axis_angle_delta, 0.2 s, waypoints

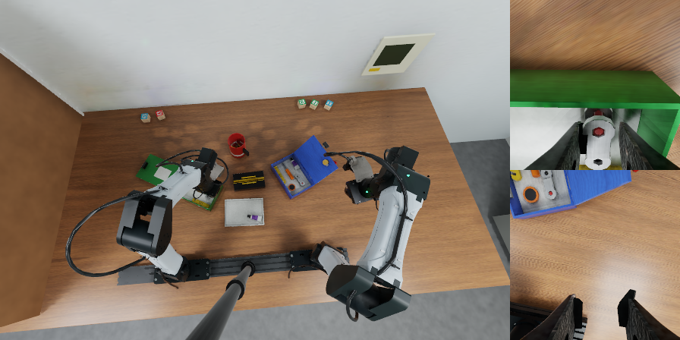R 210 -355 215, 21 4 -98, 21 -98 0, 39. L 297 145 23, -1 0 -100, -47 -88 1, 31. Camera 55 -27 896, 34 -2 -94, -8 -100 -1

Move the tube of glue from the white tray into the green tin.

right position: 0.0 0.1 0.0; rotation: 0.68 0.73 -0.09 0.2; gripper: 3.8
left position: 0.5 0.0 1.0; rotation: -0.62 0.46 -0.63 0.3; gripper: 3.0
